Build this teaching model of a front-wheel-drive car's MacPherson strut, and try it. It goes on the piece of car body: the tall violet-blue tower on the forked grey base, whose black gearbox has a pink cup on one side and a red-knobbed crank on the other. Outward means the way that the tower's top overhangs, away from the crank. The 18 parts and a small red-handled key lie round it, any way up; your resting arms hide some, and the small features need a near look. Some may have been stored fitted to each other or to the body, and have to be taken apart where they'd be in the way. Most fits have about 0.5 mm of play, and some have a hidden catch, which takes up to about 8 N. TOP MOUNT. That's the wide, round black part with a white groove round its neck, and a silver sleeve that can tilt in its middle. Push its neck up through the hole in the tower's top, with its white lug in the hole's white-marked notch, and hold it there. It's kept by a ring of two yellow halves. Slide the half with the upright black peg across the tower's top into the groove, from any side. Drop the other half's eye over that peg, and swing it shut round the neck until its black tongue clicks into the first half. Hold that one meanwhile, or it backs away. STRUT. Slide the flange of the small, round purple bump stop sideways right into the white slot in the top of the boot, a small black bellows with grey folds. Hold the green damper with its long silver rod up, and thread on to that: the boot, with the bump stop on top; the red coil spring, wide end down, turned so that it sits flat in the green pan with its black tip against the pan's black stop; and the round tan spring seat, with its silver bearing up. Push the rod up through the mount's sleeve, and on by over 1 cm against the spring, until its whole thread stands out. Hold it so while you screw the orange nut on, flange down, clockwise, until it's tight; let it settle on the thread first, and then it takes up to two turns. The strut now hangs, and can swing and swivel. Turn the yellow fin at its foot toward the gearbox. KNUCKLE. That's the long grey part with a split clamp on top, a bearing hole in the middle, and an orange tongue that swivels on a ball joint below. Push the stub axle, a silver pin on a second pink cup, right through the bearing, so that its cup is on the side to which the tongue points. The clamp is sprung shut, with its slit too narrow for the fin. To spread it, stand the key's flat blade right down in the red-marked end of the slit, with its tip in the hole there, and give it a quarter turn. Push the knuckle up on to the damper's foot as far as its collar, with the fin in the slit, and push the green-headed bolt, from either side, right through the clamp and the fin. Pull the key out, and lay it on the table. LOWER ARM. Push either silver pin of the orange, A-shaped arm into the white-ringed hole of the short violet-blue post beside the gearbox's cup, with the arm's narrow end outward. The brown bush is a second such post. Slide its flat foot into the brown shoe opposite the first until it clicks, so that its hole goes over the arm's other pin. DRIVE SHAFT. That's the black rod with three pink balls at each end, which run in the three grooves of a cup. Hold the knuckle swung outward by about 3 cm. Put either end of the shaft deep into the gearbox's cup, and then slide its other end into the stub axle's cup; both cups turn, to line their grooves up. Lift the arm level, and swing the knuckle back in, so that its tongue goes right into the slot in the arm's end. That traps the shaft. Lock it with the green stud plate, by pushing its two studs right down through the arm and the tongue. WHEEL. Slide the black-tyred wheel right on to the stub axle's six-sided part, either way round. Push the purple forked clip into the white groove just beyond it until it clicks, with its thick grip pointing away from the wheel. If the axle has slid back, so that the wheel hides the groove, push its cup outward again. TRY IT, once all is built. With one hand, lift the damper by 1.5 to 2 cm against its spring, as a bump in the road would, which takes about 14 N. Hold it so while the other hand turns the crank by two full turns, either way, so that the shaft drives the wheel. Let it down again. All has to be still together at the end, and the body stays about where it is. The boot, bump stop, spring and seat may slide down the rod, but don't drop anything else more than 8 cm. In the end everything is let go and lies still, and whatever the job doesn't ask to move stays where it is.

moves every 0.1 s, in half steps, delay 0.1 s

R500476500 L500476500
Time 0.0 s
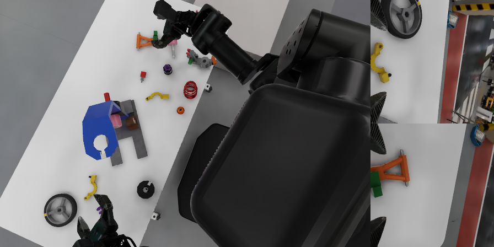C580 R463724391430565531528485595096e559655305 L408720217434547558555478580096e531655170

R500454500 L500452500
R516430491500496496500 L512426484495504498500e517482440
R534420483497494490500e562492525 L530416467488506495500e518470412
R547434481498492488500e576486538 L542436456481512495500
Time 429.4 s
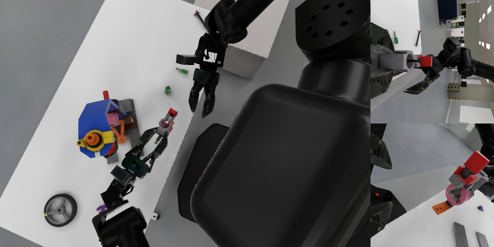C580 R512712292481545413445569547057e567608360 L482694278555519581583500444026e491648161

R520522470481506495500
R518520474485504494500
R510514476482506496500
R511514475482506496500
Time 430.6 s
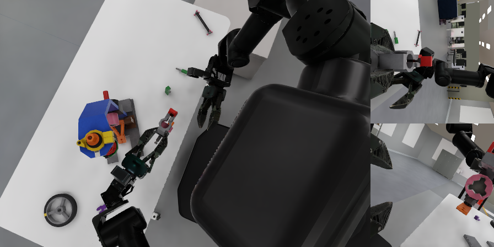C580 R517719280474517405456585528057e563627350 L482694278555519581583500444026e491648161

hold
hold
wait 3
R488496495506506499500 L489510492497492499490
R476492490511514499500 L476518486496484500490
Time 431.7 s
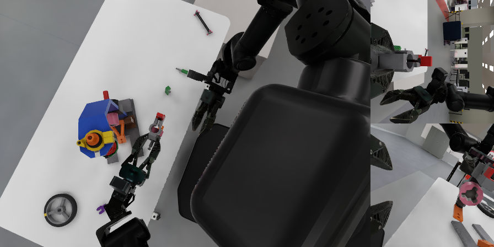C580 R509718277457531415464581547053e568621354 L472699274537522590593500462026e495647155

R468488513521528497495 L452540463494466501490
R473496522523526496500 L455540461494468501490
R478506539525526495495 L454538462496466500490
R482510549525526495500 L452540463496466500490
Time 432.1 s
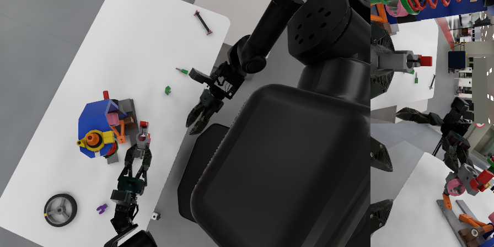C580 R501717281442546433478571567048e572615356 L461706267513525596599500487026e501646150

R486516558525526495500 L454542462496466500490
R486514558524526494500 L453538464496466500490
R492516564526526493495 L466532471496474500490
R494512567527524494495 L474524478498480501490
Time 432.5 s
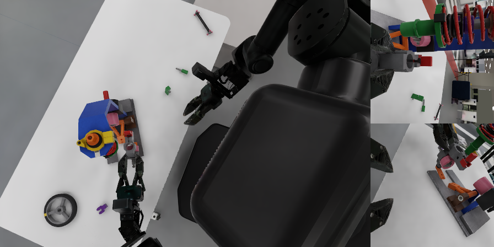C580 R497721294433559456496557582045e575613357 L450714260489528595599501511026e506647149

R501508538514514497500 L487514489500488500490
R505506538512512498500 L500506496
R509512561520518496500
R510510554518514495500
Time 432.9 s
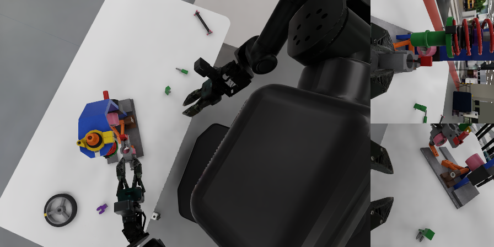C580 R497723305430566474509545589041e577611357 L447716258482529594598501518026e508647149

R512510551516512496500
R514510563520514496500
R519512567519516494500
R520512569519516494494
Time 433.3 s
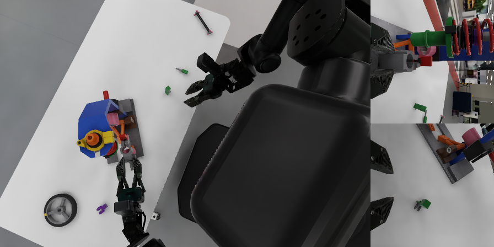C580 R499726317430571490520532593041e578610357 L447716258482529594598501519026e508647149

R519514572520516496494
R517512568520514496495
R517512564518514495500
R512510555516512496500
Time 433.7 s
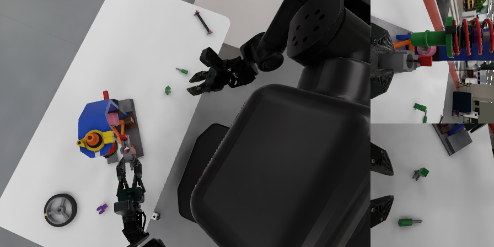C580 R503728331433574509532518593036e579610357 L447716258482529594598501519026e508647149

R512510546514510497500
R509506536511508499500
R507506526508506498500
R505504522508506498500
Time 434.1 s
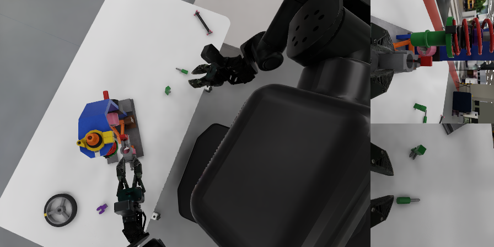C580 R505730341436574520539509592035e579611357 L447716258482529594598501519026e508647149

R503504519506504499500
R504502516504502500500
R504502516503504498500
R504502516505504497500
